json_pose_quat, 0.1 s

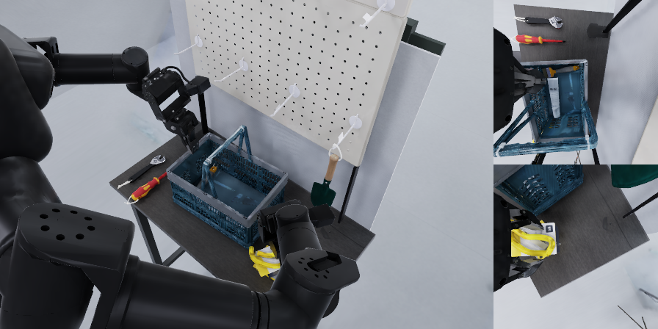R 427 -236 87, 5 -2 -100, -49 -87 -1, 63. L 475 131 204, 12 -23 -96, 7 -97 24, 0. Camera 3 -508 1013, 49 45 -75, 67 -74 0
{"right": {"position": [0.427, -0.236, 0.087], "rotation": [0.003, 0.967, -0.251, 0.027], "gripper": 0.063}, "left": {"position": [0.475, 0.131, 0.204], "rotation": [0.121, 0.990, 0.043, 0.057], "gripper": 0.000}}

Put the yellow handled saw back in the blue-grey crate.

{"right": {"rotation": [0.004, 0.967, -0.252, 0.027], "gripper": 0.060}}
